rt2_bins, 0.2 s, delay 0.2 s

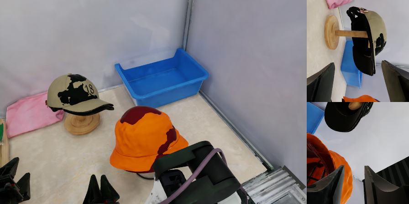R 191 33 162, 100 8 -6, -2 71 71, 30. L 324 239 163, 99 -8 -15, 15 -1 99, 69. Camera -114 -7 736, 65 -30 -70, -42 -91 -1

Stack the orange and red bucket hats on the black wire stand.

0 128 128 128 128 128 128 168 128 128 128 128 128 128 59
